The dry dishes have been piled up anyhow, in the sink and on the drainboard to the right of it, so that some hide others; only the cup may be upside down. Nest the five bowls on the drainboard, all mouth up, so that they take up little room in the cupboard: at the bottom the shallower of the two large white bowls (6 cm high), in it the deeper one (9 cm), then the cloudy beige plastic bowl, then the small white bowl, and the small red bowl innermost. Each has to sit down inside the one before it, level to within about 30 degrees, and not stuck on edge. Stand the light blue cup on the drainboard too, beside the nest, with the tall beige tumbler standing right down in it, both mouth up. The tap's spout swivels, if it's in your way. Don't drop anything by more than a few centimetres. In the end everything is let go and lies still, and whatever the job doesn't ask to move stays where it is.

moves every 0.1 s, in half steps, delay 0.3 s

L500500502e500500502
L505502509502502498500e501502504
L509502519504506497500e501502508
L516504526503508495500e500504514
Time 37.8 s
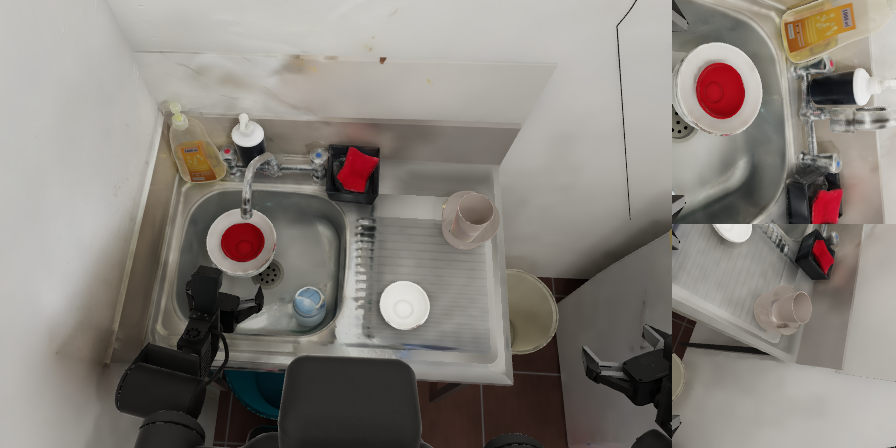C567 R623734302475559577595499531107e606744202 L457766335515558580598501482107e437761222

L523504533505512495500e501506522
L526506541507516495500e501506524
L532508544505518495500e502506528
L536510543506520499500e501508534
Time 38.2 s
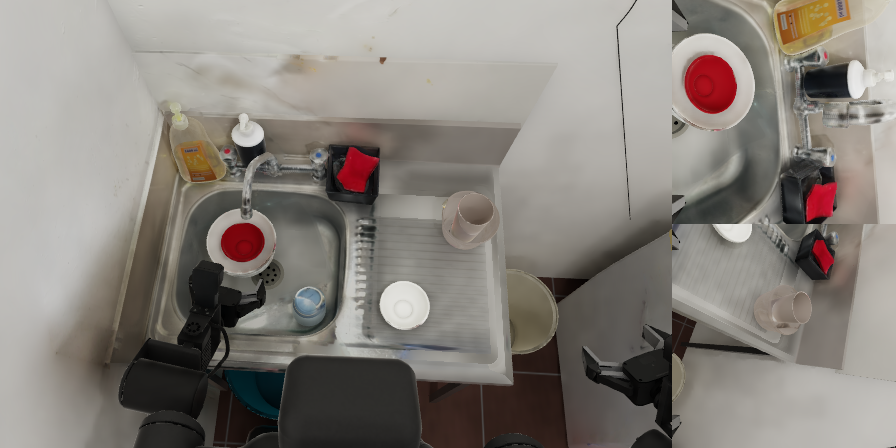C567 R623734302475559577595499531107e606744202 L459766339519555581597499477107e437762224

L543508545508526501500e501506534
L552516539508532503500e501506534
L555520535507534507500e501506536
L560528526503536510500e502506540
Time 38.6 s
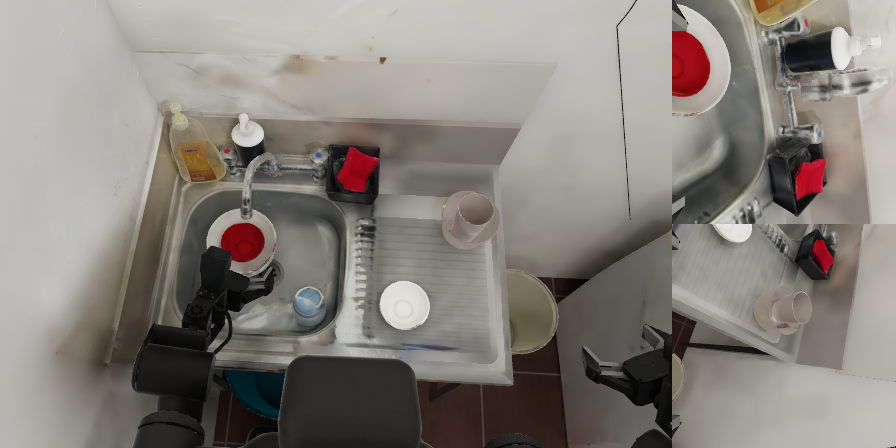C567 R623734302475559577595499531107e606744202 L465768348532551580593498464107e437763229

L563532519502540514500e502504542
L562540512501544518500e502504542
L561546500497546521500e502502542
L555554488493548525500e502502542
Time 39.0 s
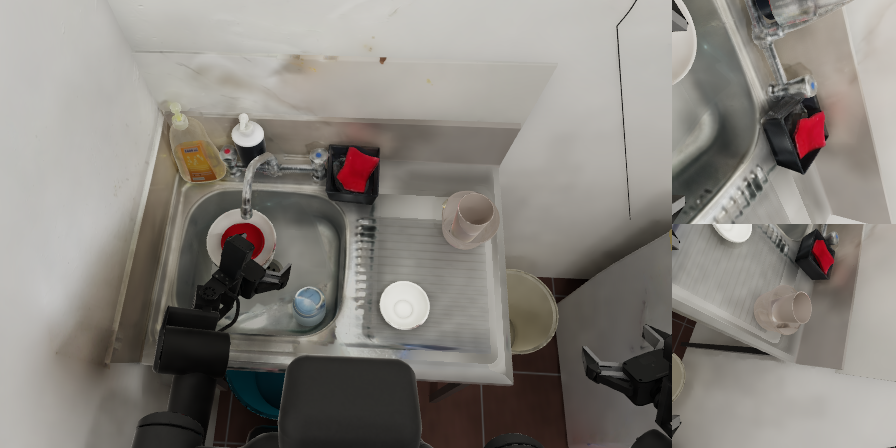C567 R623734302475559577595499531107e606744202 L476772354549550572581505441107e438764236

L550560481492548527500e502500540
L541566472488546530500e501500538
L528566466486546530500e503498536
L517564461484544532500e503498534
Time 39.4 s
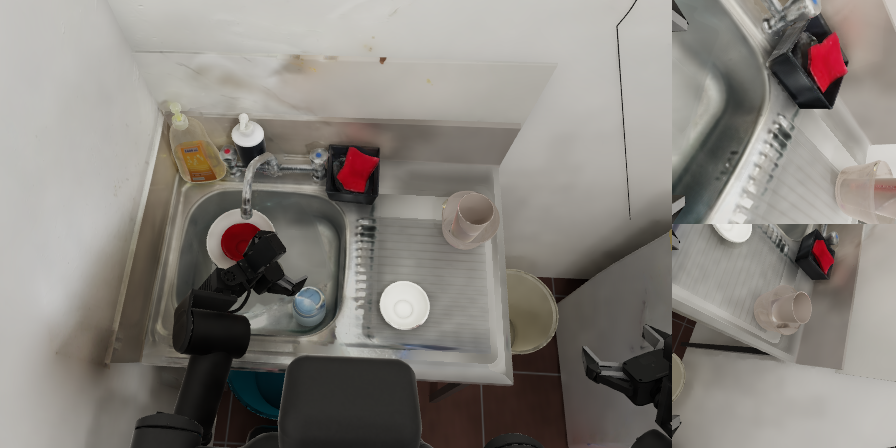C567 R623734302475559577595499531107e606744202 L488783353561561551555514418107e438764244

L505564461482538533500e500496532
L499556462484536530500e500496528
L489548465484530529500e501496524
L484540470485524526500e501496522
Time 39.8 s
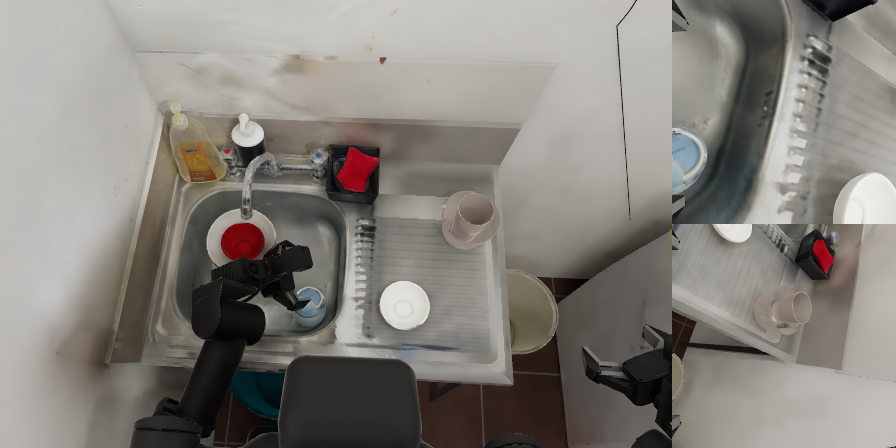C567 R623734302475559577595499531107e606744202 L492796345557579523522513403107e439764251

L485532476489520522500e501498518
L487522482490514516500e500498514
L492512489493508509500e501498510
L498504498e501500504
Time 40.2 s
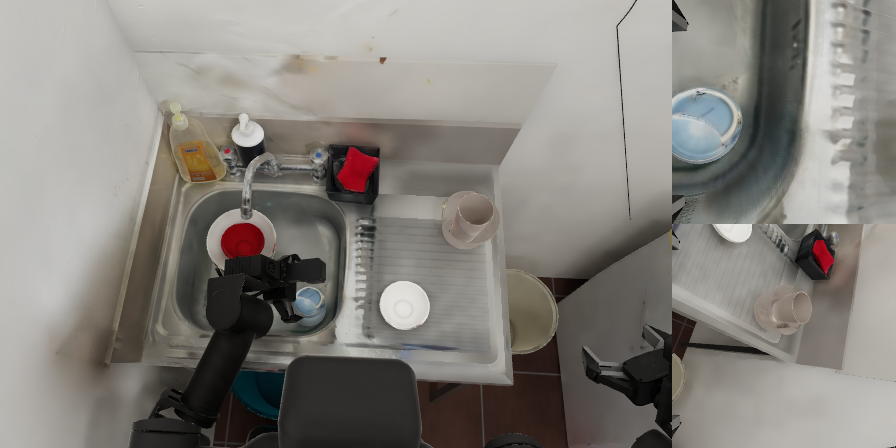C567 R623734302475559577595499531107e606744202 L490806337542590504500504400107e439763255

hold
hold
hold
hold
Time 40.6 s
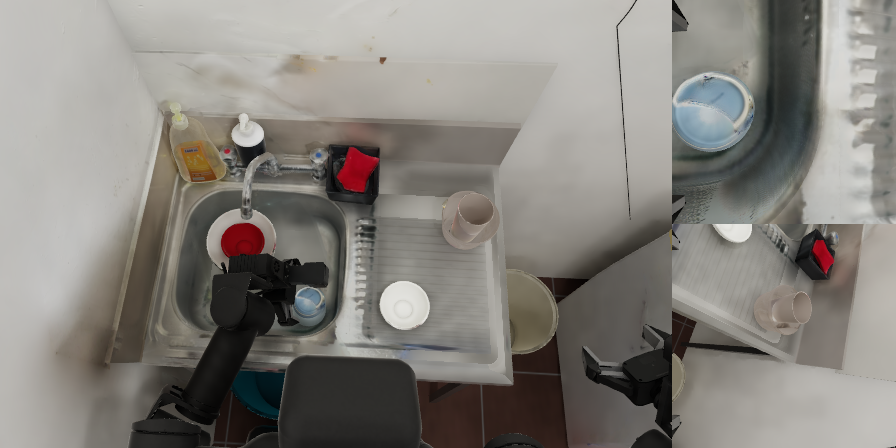C567 R623734302475559577595499531107e606744202 L489808335537593498495500400107e439763257

L506516501500500500494
L510532501500500500494
L518548498500500500492e488496512
L524556497500500500495e484494516
L518558498
L518554499
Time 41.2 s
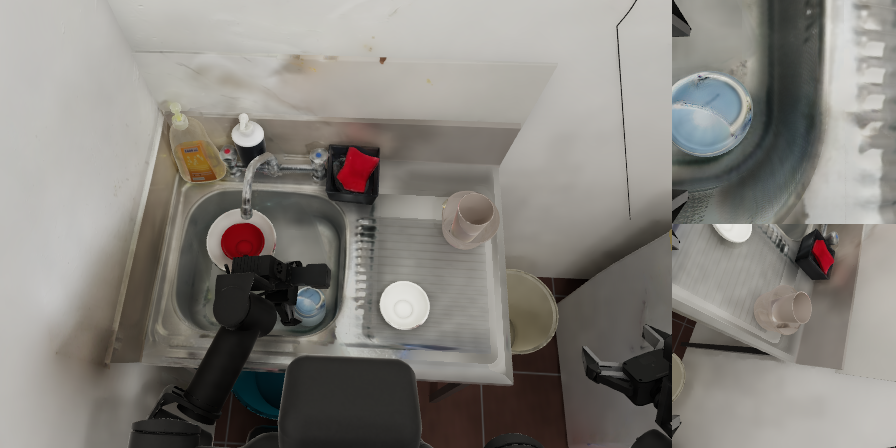C567 R623734302475559577595499531107e606744202 L490813336538593499495500400101e439763257

L516540498
L514528496e494496513
L508512499500500498460e488494514
L496504503500502502460
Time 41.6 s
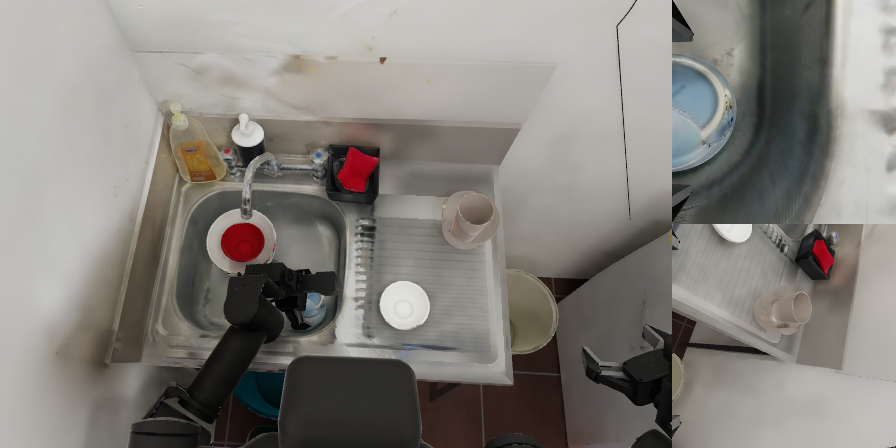C567 R623734302475559577595499531107e606744202 L494824336537593499495500400098e439763259

L496500503500500502460
L495506497498500502460
L495504497498500500460
L495504497498500500460
